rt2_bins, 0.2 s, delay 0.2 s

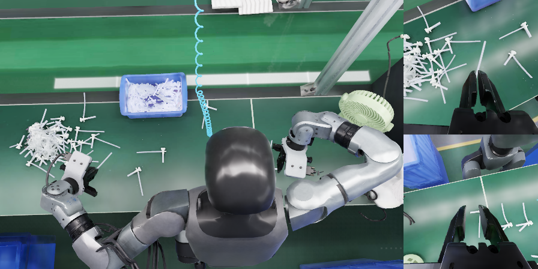R 119 -158 99, -47 9 -88, 20 98 0, 22. L 128 383 58, 55 -27 -79, -43 -90 1, 4. Camera -55 74 965, 31 0 -95, 0 -100 0

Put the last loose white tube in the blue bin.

0 128 128 128 128 128 128 185 154 114 140 129 128 115 255
